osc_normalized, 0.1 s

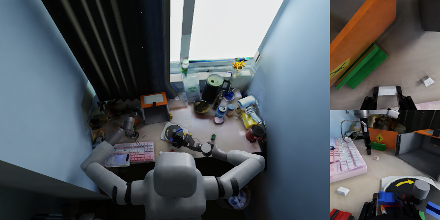R 386 -26 35, 42 87 -26, 90 -44 0, 41. L 435 264 15, 7 -2 -100, -16 -99 0, 35. Camera -105 27 1335, 50 -1 -87, -5 -100 -2

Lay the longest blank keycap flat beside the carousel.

[0.000, 0.000, 0.000, 0.000, 0.000, 0.000, 0.05, -0.002, -0.020, 0.049, -0.021, -0.022, -0.031, 0.16]
